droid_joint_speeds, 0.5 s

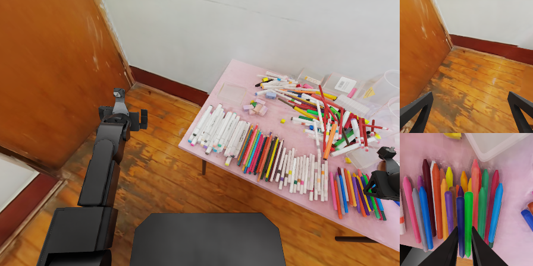R joints -10 78 60 -96 -91 -21 39, 328 -483 42, 1 1 -100, -15 -99 -1, 16. L joints 5 -9 1 87 0 0 -34, 604 280 85, 85 10 -52, 2 -99 -16, 99. Torso joints 160. Base. Camera 218 27 594, 50 0 -87, 0 -100 0

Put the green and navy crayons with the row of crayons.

[0.10, -0.04, -0.09, 0.05, 0.04, 0.02, 0.01, 0.88, 0.00, 0.00, 0.00, 0.00, 0.00, 0.00, 0.00, 0.01, 0.000, 0.000, 0.000, 0.000]
